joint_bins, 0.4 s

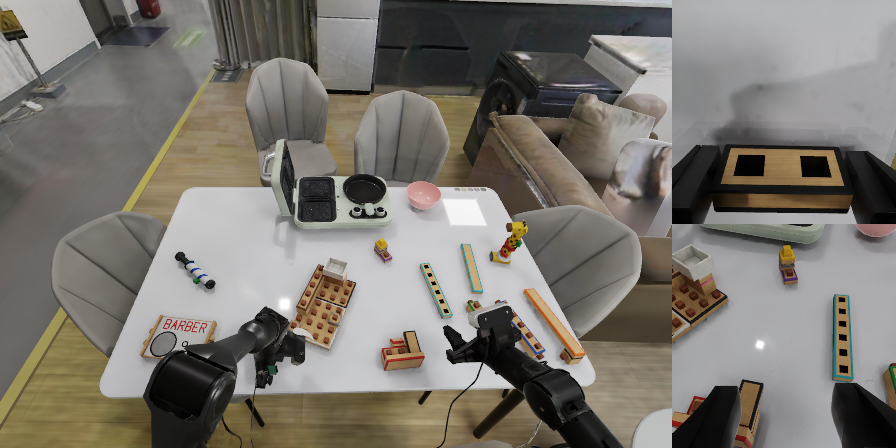R joints 15 42 -33 0 29 0, 239 -215 223, 78 23 -58, 29 -96 0, 47. L joints -25 98 -46 12 46 62, 249 231 17, 0 19 -98, -100 4 1, 63. Camera -74 79 875, 69 -4 -73, -3 -100 2

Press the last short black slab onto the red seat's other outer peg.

154 147 142 162 74 140 180 127 117 111 116 154 121 151
